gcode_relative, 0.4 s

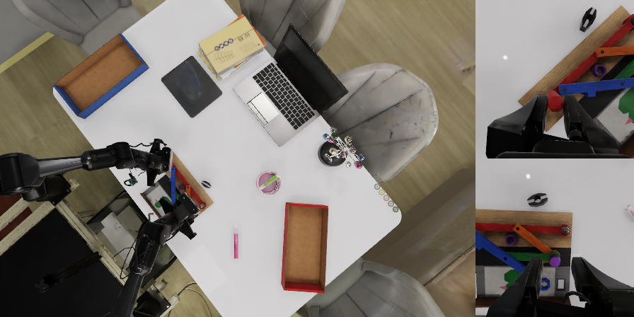R 333 -106 92, 28 -2 -96, 3 -100 3, 34. L 378 71 56, 25 -29 -92, -73 -68 2, 18. Camera 533 -142 1063, 6 7 -100, 77 -64 0

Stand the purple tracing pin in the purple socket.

T1 G91 G1 X0.0 Y0.0 Z0.0 A0.0 B0.0 C0.0 S34.6
T2 G91 G1 X2.8 Y0.3 Z-1.3 A0.0 B1.3 C-0.2 S0.0
